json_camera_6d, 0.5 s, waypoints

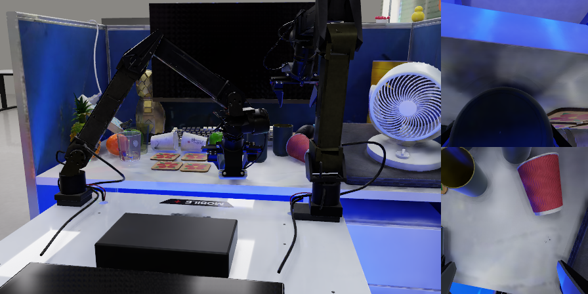R 223 -128 1189, -4 79 61, 100 0 7, 87. L 30 55 1171, -3 66 75, -100 0 -4, 67. Camera 362, 0 -97 -23
{"right": {"position": [0.223, -0.128, 1.189], "rotation": [-0.061, -0.608, 0.792, 0.997, -0.005, 0.073], "gripper": 0.087}, "left": {"position": [0.030, 0.055, 1.171], "rotation": [0.024, 0.749, -0.663, -0.999, -0.003, -0.040], "gripper": 0.067}}

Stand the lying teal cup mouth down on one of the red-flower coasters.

{"right": {"position": [0.223, -0.128, 1.189], "rotation": [-0.061, -0.608, 0.792, 0.997, -0.005, 0.072], "gripper": 0.088}, "left": {"position": [0.019, 0.000, 1.164], "rotation": [0.329, 0.663, -0.673, -0.944, 0.262, -0.203], "gripper": 0.054}}
